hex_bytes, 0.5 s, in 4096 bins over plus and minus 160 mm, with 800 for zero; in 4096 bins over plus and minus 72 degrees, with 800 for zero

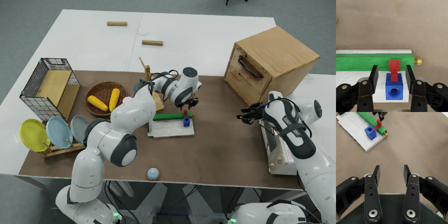R 365 873 565, -51 75 43, 64 0 77, 44. L 97 1025 707, -1 100 9, 100 0 7, 45. Camera 1126, -1 83 55, 100 1 0

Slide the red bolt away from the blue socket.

8028068007FD8037FF7E07F27FC9858008008007D1
